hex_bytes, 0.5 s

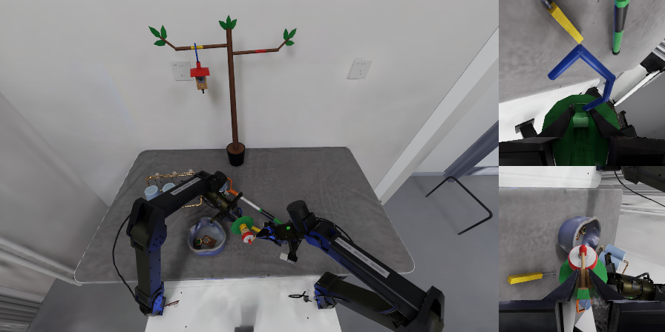R 42 682 295, -80 58 12, -59 -81 -1, 9. L -34 732 379, 68 64 -36, 73 -53 43, 16. Camera 880, 0 73 68, 100 -1 0

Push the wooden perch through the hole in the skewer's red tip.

87A8038C3802806802FFF7FF7FB803800800800FFF
